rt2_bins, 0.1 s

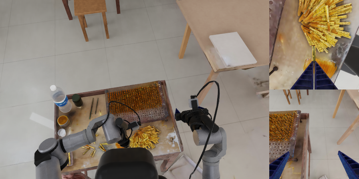R 455 -339 194, 79 11 -60, 13 -99 -1, 103. L 335 -3 71, 7 -25 -97, -90 -43 4, 4. Camera 6 -50 1248, 48 -2 -88, -6 -100 -2

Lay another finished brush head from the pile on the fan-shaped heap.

0 128 128 128 128 128 128 0 128 117 127 128 128 133 253
